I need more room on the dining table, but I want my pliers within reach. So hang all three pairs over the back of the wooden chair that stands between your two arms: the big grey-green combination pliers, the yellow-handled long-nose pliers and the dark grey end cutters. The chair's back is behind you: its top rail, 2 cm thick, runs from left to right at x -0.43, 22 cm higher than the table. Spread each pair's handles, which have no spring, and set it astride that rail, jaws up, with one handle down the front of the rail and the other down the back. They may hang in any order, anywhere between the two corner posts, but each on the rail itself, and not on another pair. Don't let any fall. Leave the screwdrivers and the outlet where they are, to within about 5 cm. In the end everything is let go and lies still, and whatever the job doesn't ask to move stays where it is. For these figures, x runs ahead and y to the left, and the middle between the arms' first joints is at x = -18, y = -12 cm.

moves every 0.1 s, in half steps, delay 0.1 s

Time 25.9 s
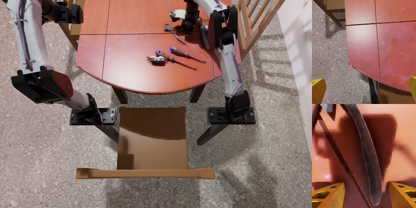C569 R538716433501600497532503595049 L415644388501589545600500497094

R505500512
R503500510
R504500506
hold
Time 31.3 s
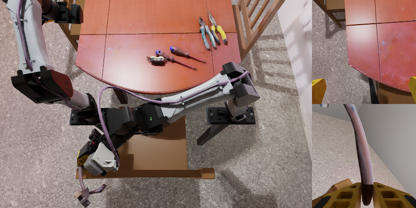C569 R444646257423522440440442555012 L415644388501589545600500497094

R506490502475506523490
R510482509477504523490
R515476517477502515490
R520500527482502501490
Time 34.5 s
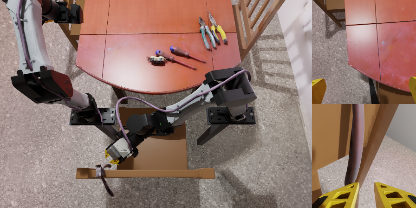C569 R454681265424528442436474572017 L415644388501589545600500497094

R494468498497500510500
R496470500497500510508
R498474500498500508508
R502480502500502506511
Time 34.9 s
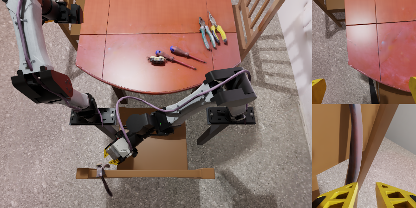C569 R453678265423525442437472572024 L415644388501589545600500497094

R504486502500500504507
R510488509
R515492515500502500500
R531492522500504500500
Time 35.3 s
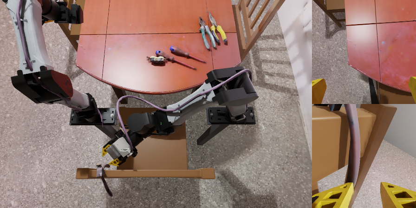C569 R453676265422523441437471572030 L415644388501589545600500497094

R542498533500506498500
R550504541502506496500
R547504545502508496500
R534508534502506496500
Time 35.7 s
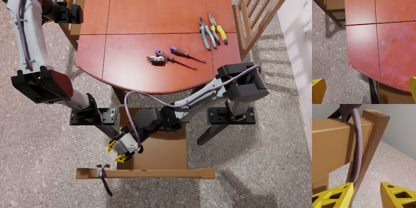C569 R459672269421521442439471573030 L415644388501589545600500497094

R519514521502504494500
R507522510502502494500
R508528508502502492500
R507528510502502492500
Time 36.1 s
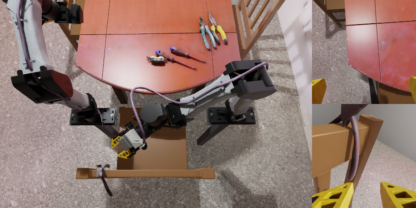C569 R461670271420520443440470574030 L415644388501589545600500497094

R508528508502502492500
R506524508502502492500
R504516504
R502512504
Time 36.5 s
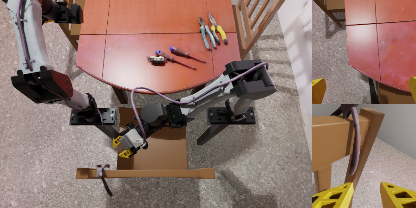C569 R462672272420522444440471574030 L415644388501589545600500497094

R502508502
R500506502
hold
hold
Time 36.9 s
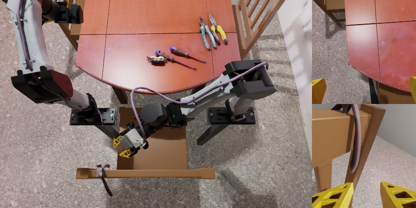C569 R462673272421524444439472574030 L415644388501589545600500497094

hold
R505492510
R513486519
R523472549500506500500
R532460572498510498500
R538460608498520494500
